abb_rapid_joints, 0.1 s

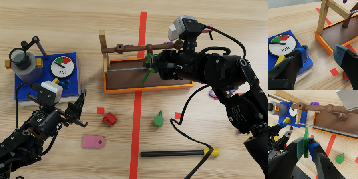R joints 38 36 -42 89 82 -13 -55, 361 -42 224, 36 63 -68, 30 -77 -56, 4. L joints -13 -51 63 81 -57 5 -22, 326 147 119, 84 -42 -35, -41 -91 8, 42. Camera 54 -15 910, 33 2 -94, 6 -100 0
T_ROB_R: MoveAbsJ [37.8,35.9,-41.8,89.4,82.3,-12.8,-55.4], vmax, fine, tool0;
T_ROB_R: g_MoveTo 3.7;
T_ROB_L: MoveAbsJ [-13.0,-50.9,62.7,80.7,-57.0,4.6,-22.4], vmax, fine, tool0;
T_ROB_L: g_MoveTo 41.5;

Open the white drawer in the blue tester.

T_ROB_R: MoveAbsJ [29.3,35.8,-31.3,88.8,82.4,-8.9,-60.7], vmax, fine, tool0;
T_ROB_R: g_MoveTo 0.0;
T_ROB_L: MoveAbsJ [-10.0,-51.4,61.3,82.9,-60.4,9.9,-22.7], vmax, fine, tool0;
T_ROB_L: g_MoveTo 41.9;
